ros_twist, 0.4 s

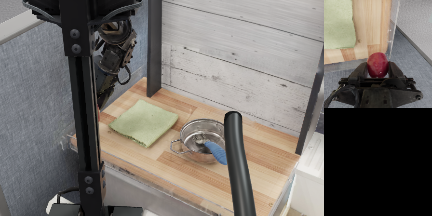R 226 210 72, -20 35 -91, -98 -1 21, 37. Camera -216 -229 540, 67 43 -61, 54 -84 0

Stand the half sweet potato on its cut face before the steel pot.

twist: {linear: {x: -0.004, y: -0.050, z: 0.007}, angular: {x: 0.00, y: 0.03, z: -0.33}}
gripper: {position: 0.027}
